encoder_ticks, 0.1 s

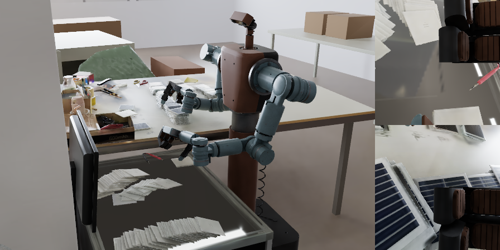R joints 109 -119 60 77 -109 -132 -81, 280 -425 156, 56 -2 -83, 47 83 29, 145, tips -79 -43 124, -125 -204 91, -100 -217 86, -14 -81 62, 5 -92 52. L joints -106 -94 -95 76 -74 -86 -64, 417 89 66, 35 15 -93, 44 -90 2, 113, tips -78 58 117, -104 184 107, -78 195 104, -12 83 61, 8 92 53. Camera 942 1738 838, -32 -88 -34, -94 34 0
3288,690,2727,2922,809,550,1122,145,-79,-43,124,-125,-204,91,-100,-217,86,-14,-81,62,5,-92,52,841,981,966,2913,1201,1065,1317,113,-78,58,117,-104,184,107,-78,195,104,-12,83,61,8,92,53

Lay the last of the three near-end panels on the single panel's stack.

3288,690,2727,2922,809,550,1122,144,-79,-43,124,-125,-204,91,-101,-217,86,-14,-81,62,5,-92,53,831,980,961,2902,1207,1080,1320,116,-78,58,117,-104,184,107,-78,195,104,-12,83,61,8,92,53
